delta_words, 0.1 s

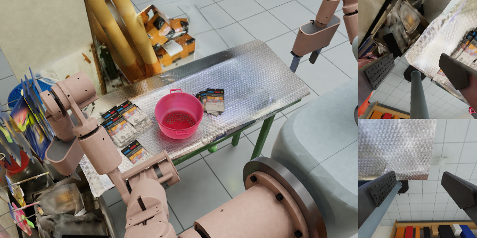R 455 841 880, 0 100 5, 88 -2 48, 82. L -282 852 470, -4 99 11, 36 -9 93, 82. Camera 959, 0 80 60, 100 0 0

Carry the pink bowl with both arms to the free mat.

L right 3 down 2 away 42 tipaway 6 cw 8 tipleft 1
